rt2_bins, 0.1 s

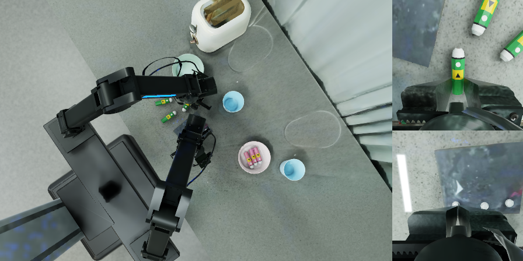R 299 -25 20, 0 -1 -100, 100 0 0, 0. L 392 112 14, -2 0 -100, -38 93 1, 17. Camera 304 -56 1131, 4 5 -100, 82 -58 0

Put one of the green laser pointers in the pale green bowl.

0 128 128 128 128 128 128 255 127 128 134 128 128 128 255
